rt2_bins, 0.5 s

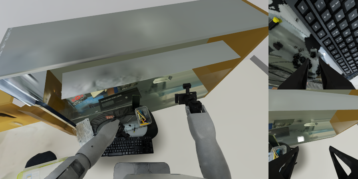R 586 -278 346, 77 -6 -63, 3 -99 14, 89. L 400 194 29, 1 0 -100, -83 56 -1, 30. Base. Camera 161 61 1088, 53 0 -85, 0 -100 -1

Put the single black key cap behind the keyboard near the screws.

0 128 128 128 128 128 128 2 128 126 115 127 128 128 226 128 128 128
